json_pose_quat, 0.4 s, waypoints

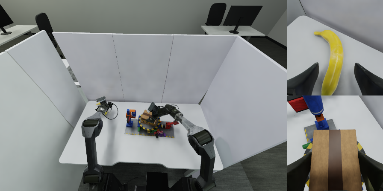R 412 3 165, 23 59 -77, 93 -36 1, 80. L 558 424 69, 57 34 -75, 51 -86 0, 66. Camera -95 19 944, 68 4 -73, 5 -100 0
{"right": {"position": [0.412, 0.003, 0.165], "rotation": [0.188, -0.775, -0.535, -0.279], "gripper": 0.080}, "left": {"position": [0.558, 0.424, 0.069], "rotation": [0.095, -0.902, -0.249, -0.341], "gripper": 0.066}}

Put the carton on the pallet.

{"right": {"position": [0.412, 0.003, 0.162], "rotation": [0.188, -0.775, -0.535, -0.280], "gripper": 0.100}, "left": {"position": [0.580, 0.436, 0.042], "rotation": [0.093, -0.902, -0.247, -0.341], "gripper": 0.054}}
